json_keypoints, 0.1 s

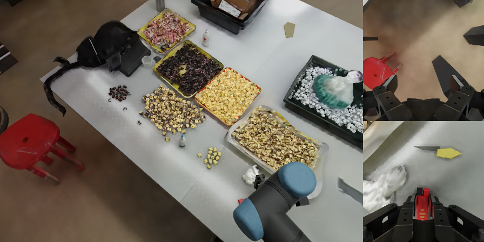R 814 -298 28, -1 0 -100, -68 -73 1, 20. L 320 251 309, -1 0 -100, -66 -75 1, 85. Camera 561 -177 822, 35 29 -89, 64 -77 0
{"right": {"points": [814.8, -297.4, 147.8, 827.3, -283.2, 27.7, 799.9, -312.5, 28.0]}, "left": {"points": [321.4, 251.4, 428.6, 285.4, 211.8, 309.1, 355.1, 290.2, 308.1]}}

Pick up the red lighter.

{"right": {"points": [799.5, -242.2, 197.4, 806.6, -235.6, 77.3, 792.8, -250.1, 77.4]}, "left": {"points": [321.4, 251.4, 428.5, 285.3, 211.8, 309.0, 355.0, 290.2, 308.0]}}
